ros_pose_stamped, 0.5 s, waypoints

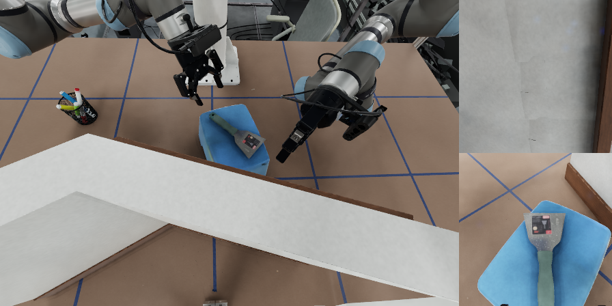R 410 0 252, 37 39 -85, 74 -68 1, 88. L 650 146 342, 69 -69 -21, 15 -15 98, 87. Camera 803 9 703, -41 7 -91, 6 100 5
right_pose: {position: {x: 0.4104, y: 0.0003, z: 0.2515}, orientation: {x: -0.880, y: -0.387, z: -0.255, w: 0.108}}
right_gripper: {position: 0.0876}
left_pose: {position: {x: 0.6503, y: 0.1459, z: 0.3422}, orientation: {x: 0.718, y: 0.299, z: 0.241, w: 0.581}}
left_gripper: {position: 0.0873}

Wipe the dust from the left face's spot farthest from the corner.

right_pose: {position: {x: 0.4101, y: 0.0003, z: 0.2516}, orientation: {x: -0.878, y: -0.390, z: -0.255, w: 0.106}}
left_pose: {position: {x: 0.6417, y: 0.1399, z: 0.3428}, orientation: {x: 0.718, y: 0.299, z: 0.241, w: 0.581}}
left_gripper: {position: 0.0875}
